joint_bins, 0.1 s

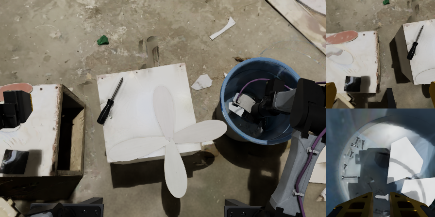R joints -14 160 78 -7 -15 -75, 370 -332 109, 9 24 -97, 88 -48 -4, 13. L joints 13 77 98 -84 5 12, 271 330 671, 46 1 -89, 1 -100 0, 93. Camera 143 1 1174, 22 1 -97, 1 -100 0

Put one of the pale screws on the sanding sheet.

128 128 128 127 128 128 21 128 128 128 128 128 128 255
